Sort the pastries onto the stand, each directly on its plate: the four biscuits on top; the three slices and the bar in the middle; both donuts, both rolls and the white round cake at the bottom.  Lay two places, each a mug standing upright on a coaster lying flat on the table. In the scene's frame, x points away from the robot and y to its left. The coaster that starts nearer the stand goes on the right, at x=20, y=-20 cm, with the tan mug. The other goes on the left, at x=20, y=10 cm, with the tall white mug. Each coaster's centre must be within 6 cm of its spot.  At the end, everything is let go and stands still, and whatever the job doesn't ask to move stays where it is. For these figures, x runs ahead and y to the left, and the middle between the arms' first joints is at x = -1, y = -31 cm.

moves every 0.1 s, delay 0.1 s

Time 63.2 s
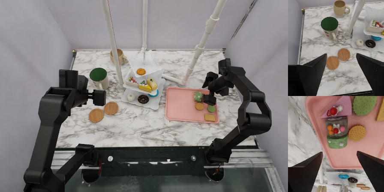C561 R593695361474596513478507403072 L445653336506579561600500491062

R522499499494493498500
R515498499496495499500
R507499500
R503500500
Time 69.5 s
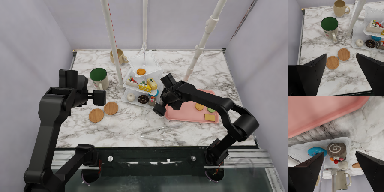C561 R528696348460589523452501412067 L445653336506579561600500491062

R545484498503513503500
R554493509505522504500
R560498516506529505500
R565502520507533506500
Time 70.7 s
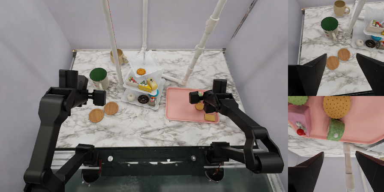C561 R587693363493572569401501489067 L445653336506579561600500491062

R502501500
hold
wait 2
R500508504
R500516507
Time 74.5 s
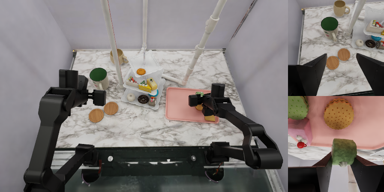C561 R586701358492572569401500488029 L445653336506579561600500491062

R477516479503489501500
R470505489506486502500
R455494500510481504500
R444487506512477505500
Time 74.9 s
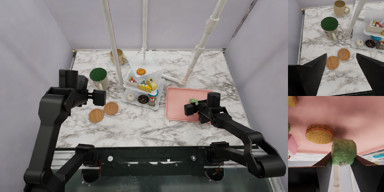C561 R574705353476567571405499469029 L445653336506579561600500491062

R438483510513475505500
R439482512513475505500
R446480524510479504500
R454480534507483503500
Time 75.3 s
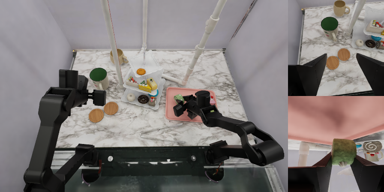C561 R550698358448552568421500439029 L445653336506579561600500491062

R466482544503488501500
R474484547501491500500
R478494543500494500500
R479505536500496500500
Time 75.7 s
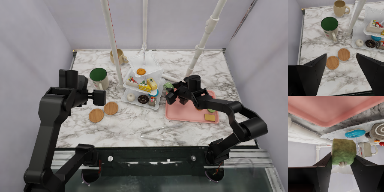C561 R538692376439550561429501429029 L445653336506579561600500491062

R479515527
R481518522
R484518516
R487516513
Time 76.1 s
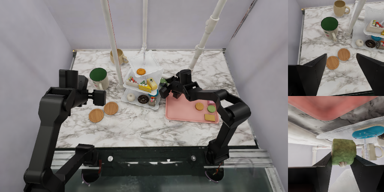C561 R530700385438551560431501428029 L445653336506579561600500491062

R490511510
R492508508
R496503504501500501527
R499501501500500501527
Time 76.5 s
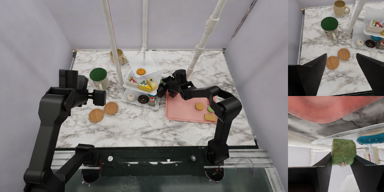C561 R527703388438550560431501428038 L445653336506579561600500491062

R501500500500500500517
hold
hold
hold
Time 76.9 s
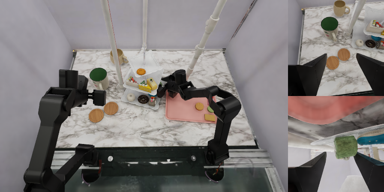C561 R528703387438550560431500428056 L445653336506579561600500491062

R506493495
R511487489
R519481480
R525478474
R527486466501500498500
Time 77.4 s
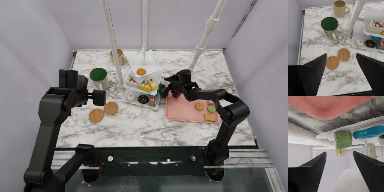C561 R534695381438550560431500428056 L445653336506579561600500491062

R527495462503500496500
R528512453504500494495
R529522447505500493495
R536522453503504493500
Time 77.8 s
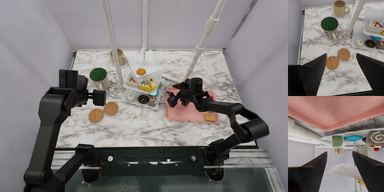C561 R545697363441550563431509428048 L445653336506579561600500491062

R542516461501508494500
R553505477496515495500
R561499487493520497500
R567493497490524499500
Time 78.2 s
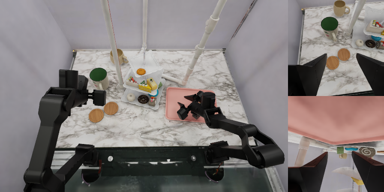C561 R565700353457556570420511441050 L445653336506579561600500491062

R569490501489526500500
R568488503489526501500
R567489503490526502500
R557491502492522502500
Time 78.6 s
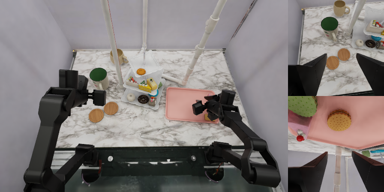C561 R593695354482566573404505472050 L445653336506579561600500491062

R547492501493517502500
R531495501495511502500
R521497501497508501500
R509500500498503501500
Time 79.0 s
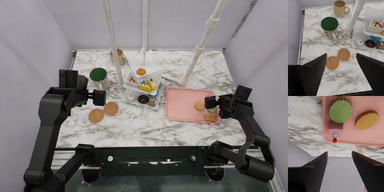C561 R607693355494571570400501490050 L445653336506579561600500491062

R503501499
hold
hold
hold
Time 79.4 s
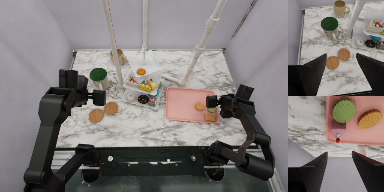C561 R608693355494571570400500491050 L445653336506579561600500491062

hold
R500509503
R500517507
R499525509
R499529510
R500528506
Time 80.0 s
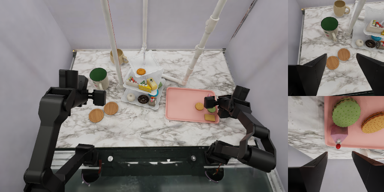C561 R607701358494572570400501491050 L445653336506579561600500491062

R501524502
R500518499
R500511500
R500506500500500500495
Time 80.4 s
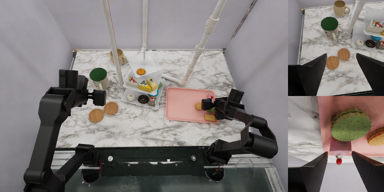C561 R607708359494572570400501491050 L445653336506579561600500491062

R500502499500500500495
R500500499500500500492
R499500500500500500492
R500500500500500500492
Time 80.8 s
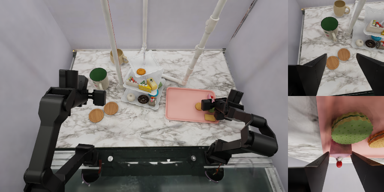C561 R607709359494572570400501491032 L445653336506579561600500491062

R500500500500500500492
R500501500500500500492
R499501500500500500492
R500500499500500500492
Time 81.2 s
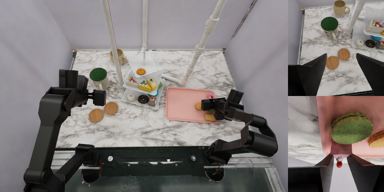C561 R607709359494571570400501491025 L445653336506579561600500491062

R500500500499500500495
R500500500500500500492
R500500500500500500495
R500500500500500500495
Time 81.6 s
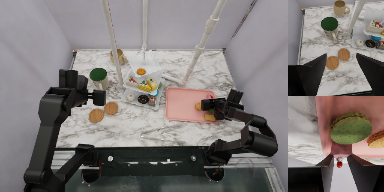C561 R607709359494572570400501491023 L445653336506579561600500491062

R500500500500501500506
hold
hold
hold
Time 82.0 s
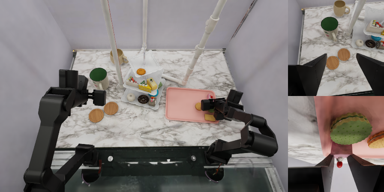C561 R607709359494572569400501491023 L445653336506579561600500491062

hold
R500490500
R500479500
R495464502501498500500
R489457501500496500500
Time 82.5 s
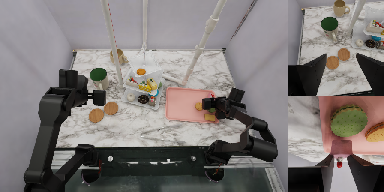C561 R607702359494572569400501491023 L445653336506579560600500491062

R473459505501490500500
R461465508502486500500
R448469510502481500500
R441470511502479500500
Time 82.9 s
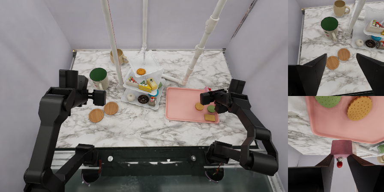C561 R593687362481571568404500473023 L445653336506579560600500491062

R438471512502479501500
R438472512502479501500
R439471512502480501500
R439471512502481501500
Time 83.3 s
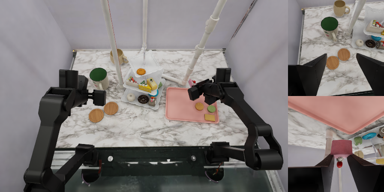C561 R568676367461568562416501446023 L445653336506579560600500491062

R439471512502482501500
R439470511502483501500
R444473511501485501500
R450476511501487501500
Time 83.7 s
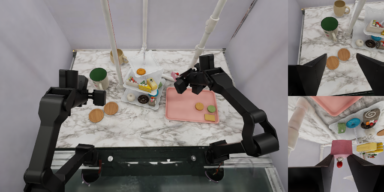C561 R543665371446566552431501428023 L445653336506579561600500491062

R458490512501491501500
R464502514501494501500
R472514516
R478518517
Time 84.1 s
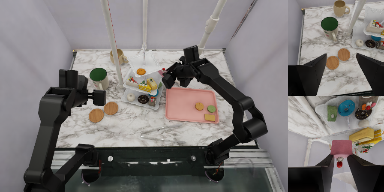C561 R529664376441565547439501421023 L445653336506579561600500491062

R483518514
R485515512
R489510509
R491509507
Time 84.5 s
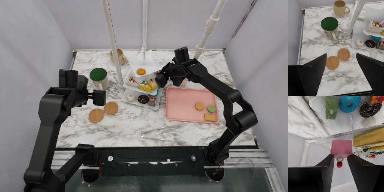C561 R523671381441566547439501421023 L445653336506579561600500491062

R496505504500500500524
R499500502500500500524
R500499500500500500515
hold
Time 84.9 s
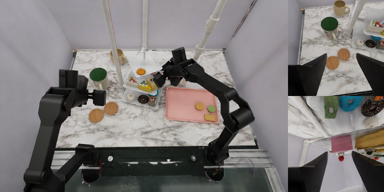C561 R522672382441566547439501421047 L445653336506579561600500491062

hold
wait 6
R506494496
R512487491
R521480484501500499500
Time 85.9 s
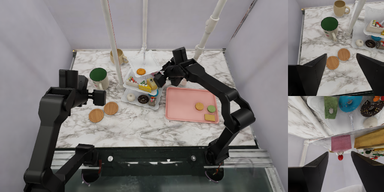C561 R524670380441566547438500421047 L445653336506579561600500491062

R526476479
R530483476506495493500
R532492476511491488500
R536507475519485479500
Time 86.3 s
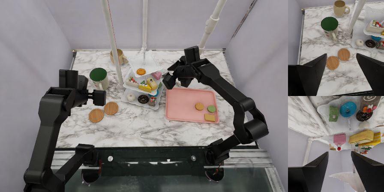C561 R535663372443566548444512418047 L445653336506579561600500491062

R539517474523480473500
R545525471526476466507
R548527469527474463507
R549527468526473460508
